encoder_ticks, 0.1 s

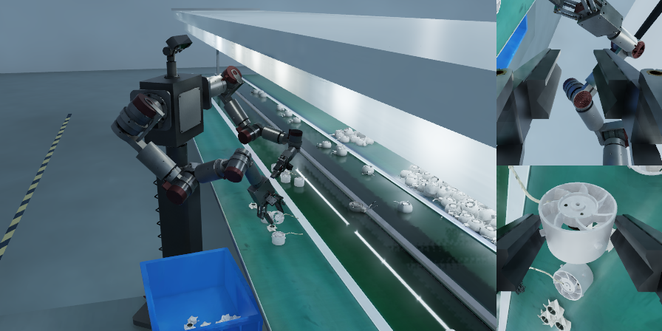R joints 137 -90 -56 -73 10 106 26, 498 -216 78, 22 47 -85, -47 -72 -52, 51. L joints 48 89 -82 -45 -102 69 -13, 422 22 169, 0 -100 -1, 31 -1 95, 25. Camera 934 -1742 871, -32 88 -34, 94 34 0
3612,1022,1412,1219,2166,3259,2341,51,2594,3065,1120,1536,892,2831,1897,25

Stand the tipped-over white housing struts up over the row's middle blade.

3557,1003,1365,1130,2180,3231,2290,40,2594,3065,1120,1536,892,2831,1897,26
